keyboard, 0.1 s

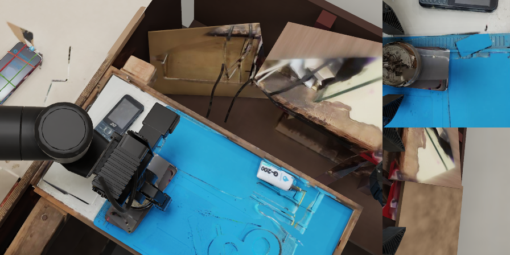R 404 772 146, 29 59 75, 93 0 -36, 108. L -102 858 123, 0 100 0, 86 0 -51, 93. Camera 878, 0 96 28, 100 0 0

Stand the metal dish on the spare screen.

L> z15
